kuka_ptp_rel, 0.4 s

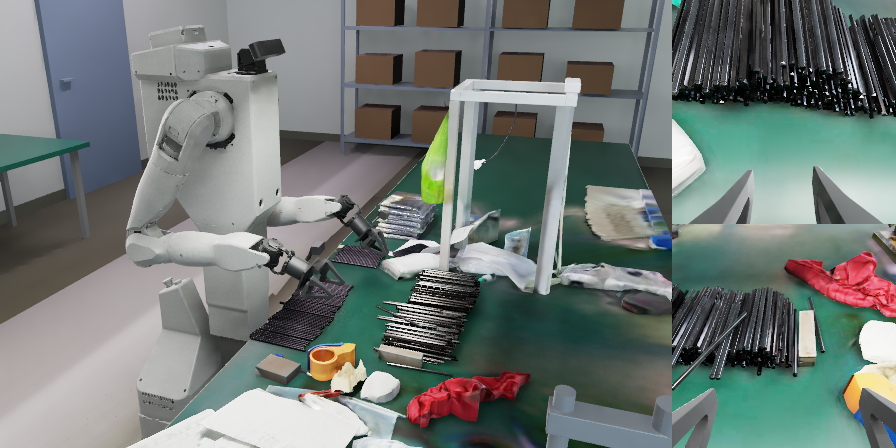R joints 30 -3 -4 126 -5 -27 1, 450 -250 167, 93 0 -36, -1 -100 -2, 89. L joints -19 -3 -7 -121 10 51 -6, 488 126 133, 77 -16 -62, -5 -98 19, 35. Camera 961 -1656 903, -32 88 -34, 94 34 0

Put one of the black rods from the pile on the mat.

L: PTP_REL {A1 8.63, A2 4.41, A3 -10.96, A4 6.64, A5 33.53, A6 1.93, A7 -29.65}
L: GRIP(28.5)
